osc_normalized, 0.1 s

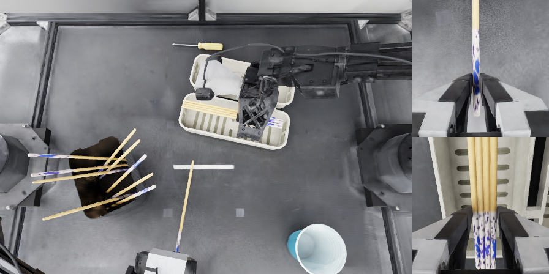R 105 -103 92, 0 1 -100, 97 -22 0, 21. L -193 54 76, 53 -7 -85, -16 -99 -1, 5. Camera -123 -4 691, 28 0 -96, 0 -100 0

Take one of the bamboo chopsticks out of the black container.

[0.000, 0.000, 0.000, 0.000, 0.000, 0.000, 0.46, 0.012, -0.009, -0.085, -0.004, -0.023, -0.008, 1.00]
